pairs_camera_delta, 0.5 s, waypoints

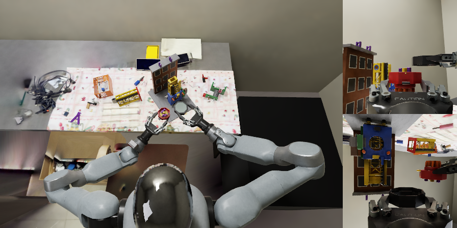R 52 -31 1133, -76 -59 27, -65 69 -31, 72. L -41 2 1178, 63 -77 11, 76 59 -27, 65. Camera 1221, 0 -43 -90

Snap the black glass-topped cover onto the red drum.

R: position x=-60 y=+7 z=-9 rotation rx=+0.1 ry=-0.4 rz=-0.2 grip=-41 | L: position x=+0 y=-1 z=+0 rotation rx=+0.0 ry=-0.3 rz=+0.0 grip=-41
